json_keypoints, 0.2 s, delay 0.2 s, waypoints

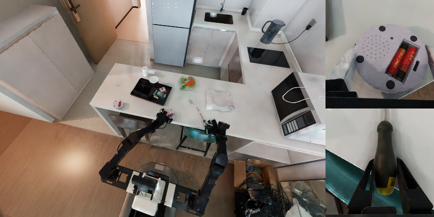R 561 -321 12, 63 41 -66, 55 -84 -1, 28. L 575 12 36, 87 -35 -34, -37 -93 0, 89. Camera 26 -81 1023, 51 14 -85, 28 -96 0
{"right": {"points": [485.9, -370.7, 91.0, 548.2, -300.8, 12.2, 574.6, -341.2, 11.9]}, "left": {"points": [470.1, 54.6, 76.9, 554.4, -37.9, 36.0, 594.9, 62.8, 35.6]}}

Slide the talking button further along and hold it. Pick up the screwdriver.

{"right": {"points": [480.5, -368.1, 121.5, 550.1, -311.3, 41.3, 561.8, -327.6, 42.4]}, "left": {"points": [473.0, 66.4, 96.9, 557.6, -12.4, 50.2, 589.3, 46.9, 56.4]}}
